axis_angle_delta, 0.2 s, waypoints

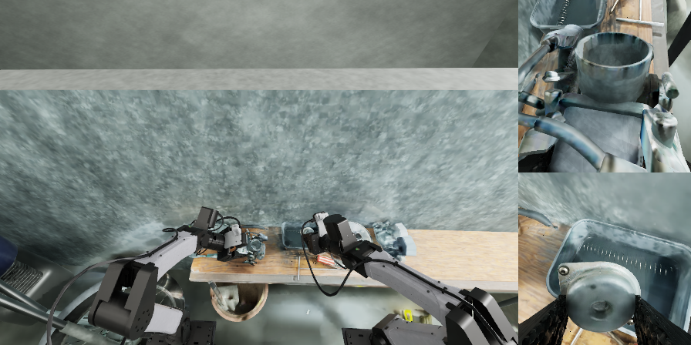R 301 -119 113, 58 39 -72, 38 -91 -18, 50. L 258 133 87, 13 -73 -67, -99 -12 -6, 54. Camera -88 40 869, 68 5 -73, 4 -100 -2

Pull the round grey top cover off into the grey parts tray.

right position: 1.8 -1.9 -1.4; rotation: -0.39 0.39 -0.83 16.1; gripper: 4.3
left position: 0.7 0.2 0.1; rotation: 0.96 -0.23 0.17 5.8; gripper: 1.4
